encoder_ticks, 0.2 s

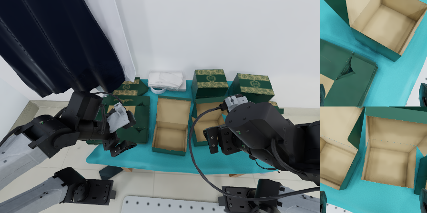R joints 61 53 58 -64 25 35, 169 -154 222, 59 21 -78, 32 -95 -1, 97. L joints -28 51 38 -42 23 28, 179 140 142, 29 -59 -76, -90 -45 1, 97. Camera -22 6 623, 55 5 -83, 5 -100 -3
2738,2652,2712,1322,2328,2448,97,1728,2633,2480,1574,2305,2365,97

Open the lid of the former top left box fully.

2716,2629,2710,1288,2317,2426,98,1785,2601,2537,1551,2364,2433,98
